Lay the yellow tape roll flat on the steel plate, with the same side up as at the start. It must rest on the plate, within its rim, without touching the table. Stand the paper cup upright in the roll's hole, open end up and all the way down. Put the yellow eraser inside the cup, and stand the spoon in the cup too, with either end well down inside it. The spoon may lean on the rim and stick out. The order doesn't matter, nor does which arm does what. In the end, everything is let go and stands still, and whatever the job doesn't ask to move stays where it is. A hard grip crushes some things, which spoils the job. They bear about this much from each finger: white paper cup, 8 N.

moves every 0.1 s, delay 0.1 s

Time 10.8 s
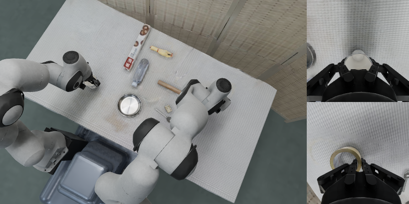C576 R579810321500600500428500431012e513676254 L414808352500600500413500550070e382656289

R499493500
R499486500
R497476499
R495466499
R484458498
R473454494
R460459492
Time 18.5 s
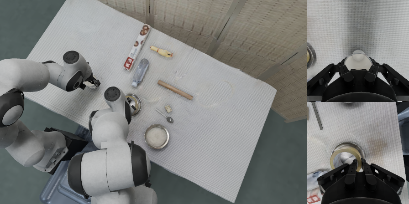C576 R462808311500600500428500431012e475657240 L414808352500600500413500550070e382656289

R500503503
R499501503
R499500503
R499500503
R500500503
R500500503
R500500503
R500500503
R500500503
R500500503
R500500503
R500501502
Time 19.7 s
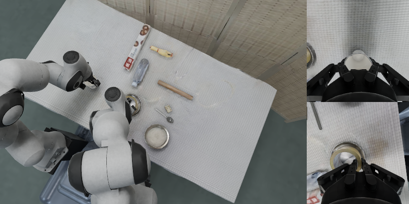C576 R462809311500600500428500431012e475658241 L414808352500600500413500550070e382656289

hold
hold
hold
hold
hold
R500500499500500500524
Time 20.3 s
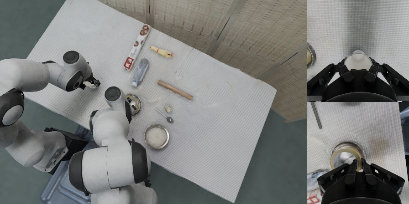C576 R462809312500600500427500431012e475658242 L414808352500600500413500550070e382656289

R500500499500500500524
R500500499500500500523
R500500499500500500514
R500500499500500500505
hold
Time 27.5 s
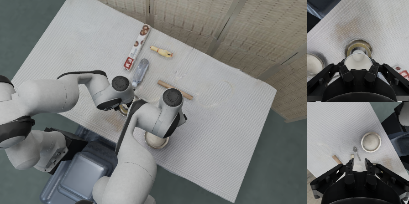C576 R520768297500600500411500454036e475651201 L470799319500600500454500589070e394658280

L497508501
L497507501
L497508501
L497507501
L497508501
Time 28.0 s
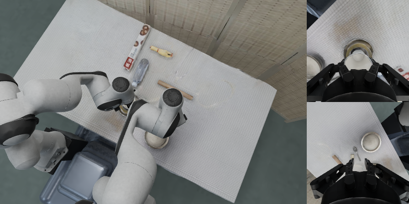C576 R520768297500600500411500454036e475651201 L470802319500600500455500589070e396659281

L497509501
L497508501
L497505501
L498503501
L498501501
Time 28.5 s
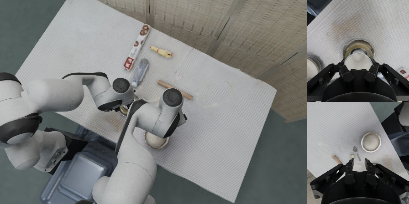C576 R520768297500600500411500454036e475651201 L470805319499600500455500589070e398660282

L498500501
L498499501
L498499501
L498500501
L498500500
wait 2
L498500500
L498500500
L498500500
L498500500
L498500499
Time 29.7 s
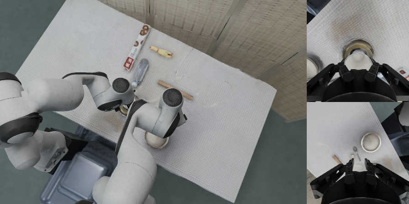C576 R520768297500600500411500454036e475651201 L470805319500600500454500589070e398660283

hold
hold
hold
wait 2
R500501500500500499510 L499499500500500500515
R500501500500500499510 L500498500500500500515
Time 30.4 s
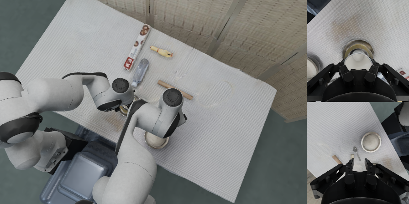C576 R520768297500600500411500454038e475651201 L470805319500600500453500588071e398660283

R500501500500500500507 L500498500500500500513
hold
hold
hold
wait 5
L499493500
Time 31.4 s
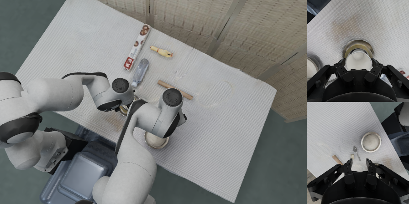C576 R520768297500600500411500454046e475651201 L470805319500600500453500588085e397660283

L499486500
L498480499
L497477498
L496475498
L495475497
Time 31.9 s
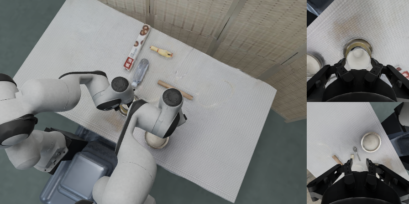C576 R520768297500600500411500454046e475651202 L471800320501600501453499588085e394658281

L491473499
L487472501
L477471506498497501500
L469471511498495501500
L461474514498494501500
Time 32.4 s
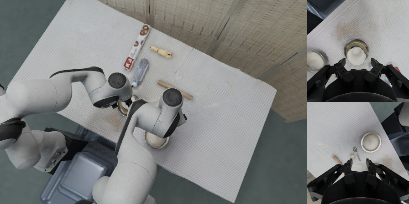C576 R520768297499600500411500454046e475651202 L468790322501600502452498587085e387655277

L458477516498494500500
R501509507493500496500 L456481516497494500500
R503517513487500492500 L455483515497495500500
R504525520480500489500 L456485515497495500500
R506529526477500487500 L457485514497495500500
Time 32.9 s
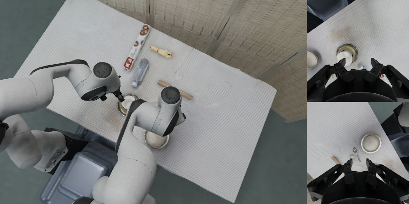C576 R520770298502600495411500454046e476651206 L454782331500600503443498582085e376652273

R508531530475500487500 L457486515497495500500
R511532531475501487500 L457486515497495500500
R512531532475501486500 L457486516497495500500
R512531533475501486500 L457486516498495500500
R510530533476500485500 L457486516498495500500
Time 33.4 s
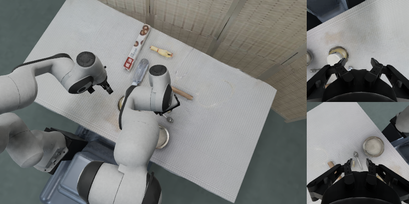C576 R520781304515593467411498454046e483654230 L439778339500600502435499576085e368651269

R509530534476500485500 L457486516498496500500
R509530533476500484500 L457486517498496500500
R509530533476500484500 L457486517498496500500
R509521527483499487500 L470490510
R509520525485499488500 L473491508498499500500
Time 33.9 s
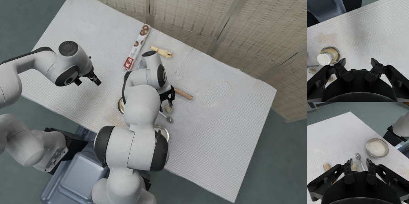C576 R521793311527577442411496454046e488667255 L424773347500600502428499569085e361650265

R510515521487499488500 L476492507498499500500
R511511519487500488500 L475493507498499500500
R510506517491499490500 L481495505
R508504515494499492500 L482495504498500500500
R508502513497499493500 L485496503
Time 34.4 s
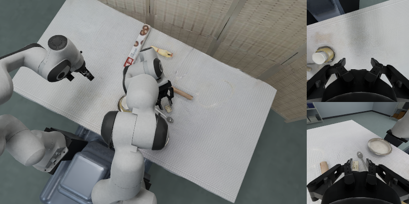C576 R522800314532565431411496455046e489680269 L416770351500600502425499566085e358651263

R507499511499499493500 L486496502
R507497510499499494500 L487496502498501500500
R507496509499499494500 L488496502
R506497508499498494500 L488496502
R506498508499498494500 L488496502497501500500
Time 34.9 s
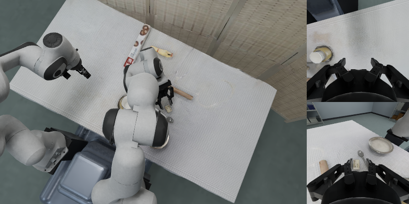C576 R522803315532564430411496455046e489683271 L412769353500600502423499564085e357651262

R506498508499498494500 L488497502
R506497508500498494500 L491497501498502501500
R506496509500498494500 L494497500498502501500
R506495509500498494500 L497498499498503500500
R506494509500498494500 L498498498498502500500
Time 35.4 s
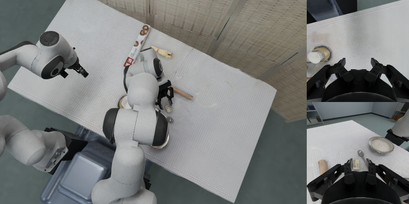C576 R522804315532563430411495455046e490684272 L409768354500600502422499563085e356651261

R506494509500499494500 L498498498498502500500
R506494509500499494500 L498499498497502500500
R506494508500499494500 L498499498497502500500
R506495508500498494500 L498499498497502500500
R505495508500498495500 L498499499498502500500
R505495508500498495500 L498499499498502500500
R505494508500498495500 L499498499498502500500
R505494508500498495500 L499498499498502500500
R505494508500498495500 L500498499498502500500
R505494508500498495500
R505494508500498495500
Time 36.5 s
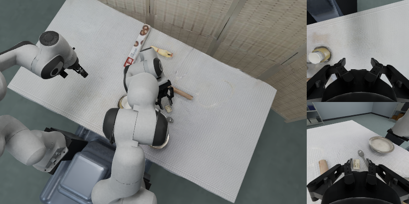C576 R523804316533563430411496455046e489684272 L409768354500600501422499563085e356651261

R504495507500499495500
R503497504499500496500
R502499502 L500498501
R502500501 L501498501
R502500500 L502499500
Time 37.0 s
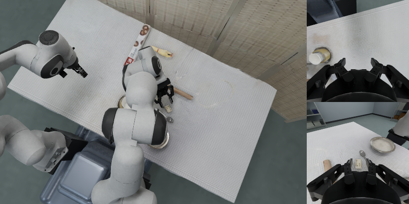C576 R523802317536562430411499454046e488684273 L408768354500600501423499564085e356651261

R502500500 L503500499
L503500499
L503501499
L503501499
L503500499
R501508502 L503500499
R500516503 L503500499
R499519503 L503501499
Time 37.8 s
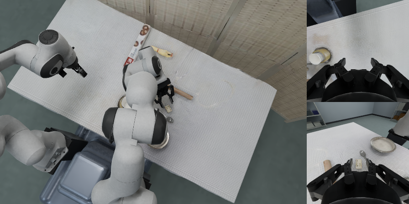C576 R524803318536561430411500454046e489685273 L408768354499600500423499564085e356651261

R499521503 L503501499
R500520504 L503501499
R501515504 L502501500
R501513505 L502501500
R501512505 L502501500
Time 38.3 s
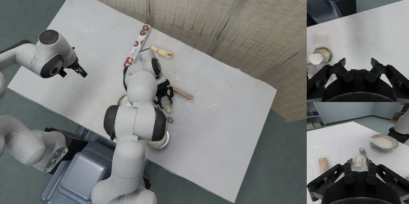C576 R523809317536559428411500455046e489689276 L408768354500600500424499564085e356651261

R501511505503500501500 L502501500
R501512505503499501500 L502501500
R501514504503499501500 L502500500
R501513504503499501500
R500511504503499501500
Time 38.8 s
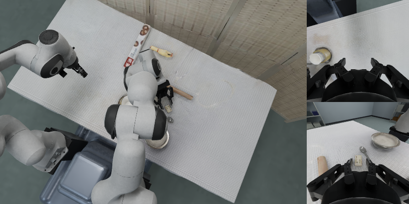C576 R523811317536559428411499455046e489691277 L408768354500600500424500564085e356651261

R500508504503500501500
R500506505503500501500
R501505505503500501500
R500505504503499501500
R500505504503499501500
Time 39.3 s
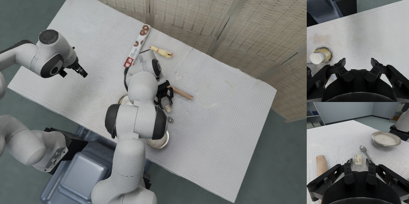C576 R523812317536559428411500455046e489692278 L409768354500600500423500564085e356651261

R500505503
R500505503
R500505503
R500505503
R500505503
R500504502
R500503500
R500501498
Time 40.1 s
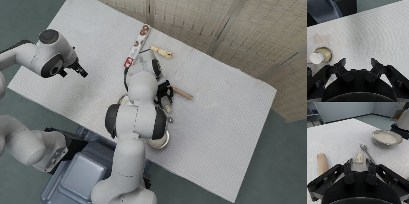C576 R523813319536561430411500454046e489692278 L409768354500600500423500564085e356651262

R500501498
R500500498
R500500498
R500500498
R500500498
R500500498
R499500498
R499499498
hold
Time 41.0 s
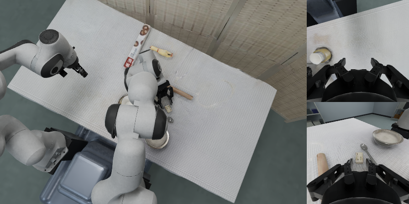C576 R524814319536561430411500454046e489692278 L409768354500600500423500564085e356651262

R500498499
R500498500
R500498500
R500498500500500500460
R500498500500500500460
R500498500500500500460
R500498500500500500467
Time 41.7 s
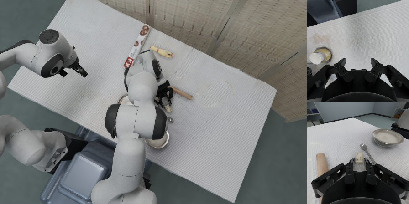C576 R523814318536561430411500454028e489692278 L409768354500600500423500564085e356651262

R500498500500500500476
R500498499500500500477
R500498499500500500478
R500498499500500500478
R500498499
R500498499
R500498499
R500498499
R500491499
R499484500
R497474500502501501490
R495466499503502502490
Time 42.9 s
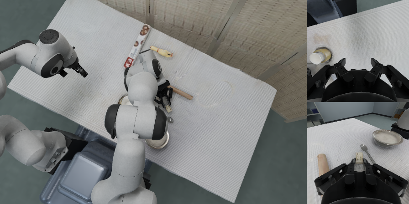C576 R524813319536562430411501454022e489690276 L409768354500600500423500564085e356651262

R487459497508504505490
R479456496513507508490
R470457494517509511490
R464459493520510512490
R459464492521510512490
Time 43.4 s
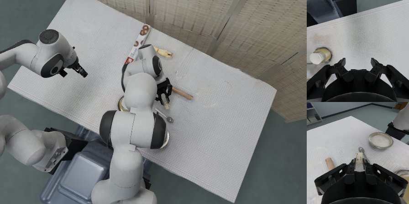C576 R520799321531572438409502458022e488678268 L409768354500600500423500564085e356651262

R456468491521511511490
R453472491521511510490
R451475491521511509490
R451477491521511508490
R451477492521511508490
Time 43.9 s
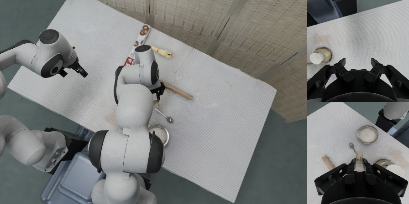C576 R505788320515589457405501469022e484663250 L409768354500600500423500564085e356651262

R452476492522511507490
R453476493522511506490
R453476493522511506490
R453476493522511505490
R452480493522511505490
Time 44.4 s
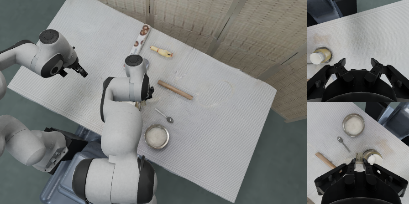C576 R488780320505598481402501480022e478654231 L409768354500600500423500564085e356651262

R455484493520510504490
R463489494516508503490
R470498495513507502490
R476505497512507502490
R480509499510506503490
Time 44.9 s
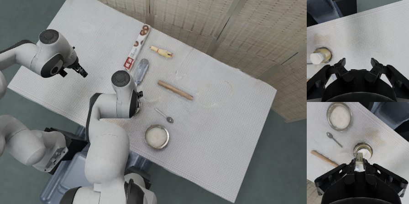C576 R475776318501600504401502488023e473651216 L409768354500600500423500564085e356651262

R482510499508506503490
R486507500506505503490
R489506502504504502490
R492506503503503502490
R493507503502502502490
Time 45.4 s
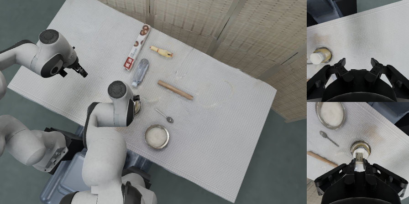C576 R471779318501599512400502492023e472651214 L409768354500600500423500564085e356651262

R493509503501502502490
R493510504501502502490
R493508505501502502490
R493507505500502502490
R493505506500502502490
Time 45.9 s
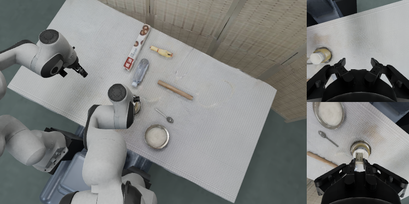C576 R471781317501599514400502493023e472651215 L409768354500600500423500564085e356651262

R493505506500502502490
R493504506
R493504506
R493504506
R493504506
R493504506
R494504506
R496503505
